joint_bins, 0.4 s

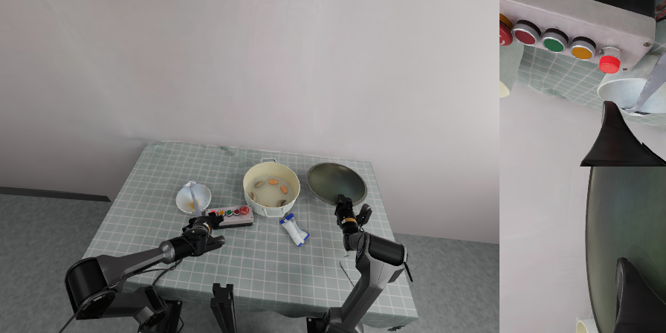R joints -18 109 -41 -21 -55 99, 456 -350 100, 98 1 -21, -21 1 -98, 21. L joints -47 73 -37 62 41 69, 288 169 141, 72 8 -68, -31 92 -22, 42. Camera -123 -6 928, 65 4 -76, 10 -99 3

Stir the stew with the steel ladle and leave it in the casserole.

128 128 128 128 128 128 0 127 128 128 129 129 128 104
